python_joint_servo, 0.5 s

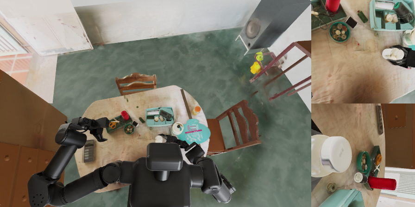R joints 22 -34 25 -125 -3 10 41, 234 10 41, 19 92 -33, 98 -20 0, 55. L joints 77 62 94 -143 33 30 -86, 227 334 272, 2 -47 -88, -100 -5 0, 107. Camera 17 40 1204, 41 1 -91, 5 -100 2
right.servo_j([0.379, -0.590, 0.430, -2.179, -0.060, 0.174, 0.718])
right.gripper.move(0.055)
left.servo_j([1.347, 1.076, 1.643, -2.504, 0.574, 0.520, -1.497])
left.gripper.move(0.107)

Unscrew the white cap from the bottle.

right.servo_j([0.380, -0.590, 0.429, -2.183, -0.059, 0.180, 0.718])
right.gripper.move(0.015)
left.servo_j([1.329, 1.181, 1.607, -2.495, 0.568, 0.509, -1.456])
